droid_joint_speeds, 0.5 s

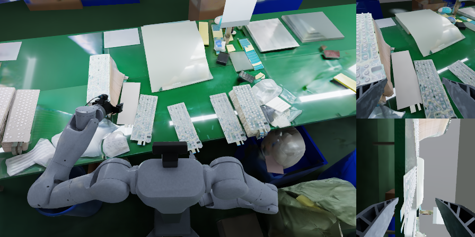R joints -102 -42 18 -96 -38 39 -58, 253 -111 28, 96 29 -5, 5 2 100, 54. L joints 109 -23 -114 -125 -83 51 12, 450 293 283, 76 -23 -60, -27 -96 3, 83. Camera -198 -6 1216, 51 -3 -86, -2 -100 2

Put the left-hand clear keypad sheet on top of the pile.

[-0.01, -0.14, 0.03, 0.24, 0.00, -0.10, -0.15, 0.39, 0.00, 0.00, 0.00, 0.00, 0.00, 0.00, 0.00, 0.00]
